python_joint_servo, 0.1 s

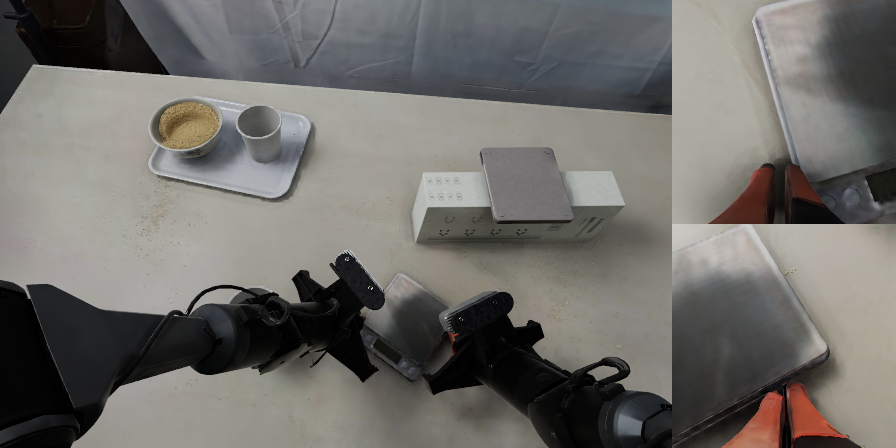R joints 32 99 -19 0 -23 0, 260 -140 18, 53 31 -79, 53 -85 3, 2. L joints -50 110 -45 6 -4 -6, 271 3 13, 39 -39 -83, -74 -67 -3, 2. Camera 61 7 642, 50 6 -86, 12 -99 0
right.servo_j([0.555, 1.730, -0.326, -0.005, -0.407, 0.000])
right.gripper.move(0.002)
left.servo_j([-0.878, 1.923, -0.781, 0.099, -0.072, -0.100])
left.gripper.move(0.002)

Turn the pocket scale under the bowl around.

right.servo_j([0.531, 1.748, -0.349, 0.007, -0.404, -0.004])
left.servo_j([-0.909, 1.904, -0.750, 0.154, -0.080, -0.157])
